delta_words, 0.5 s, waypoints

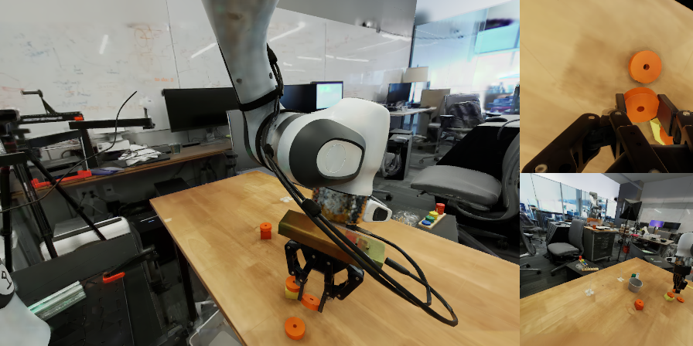R 74 351 321, -23 97 -8, -85 -16 50, 36. Camera 403, -2 31 95, 100 6 0

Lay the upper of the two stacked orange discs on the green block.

R right 122 up 58 away 177 tipaway 15 cw 3 tipright 18 close 36
